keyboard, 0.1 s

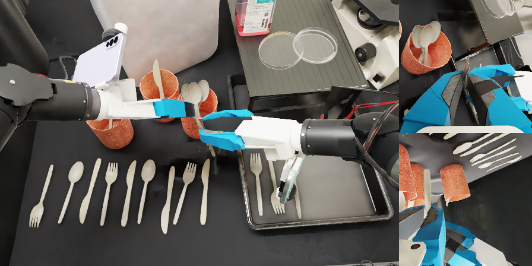R -5 549 296, -85 45 28, -45 -34 -83, 7. L -33 520 321, 70 64 33, 72 -62 -31, 5. Camera 715, -2 89 46, 100 3 0

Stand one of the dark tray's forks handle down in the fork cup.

R> d1 r1 w2 i1 x7 L> x5
